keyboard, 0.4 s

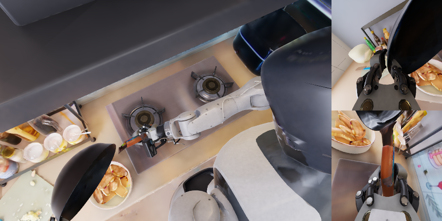R -133 848 239, -93 33 -14, -32 -59 74, 33. L -333 687 -53, -61 0 80, 74 38 56, 3. Camera 968, 0 92 40, 100 0 0

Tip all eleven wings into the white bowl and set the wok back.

R> x33 L> d3 r1 s2 x3
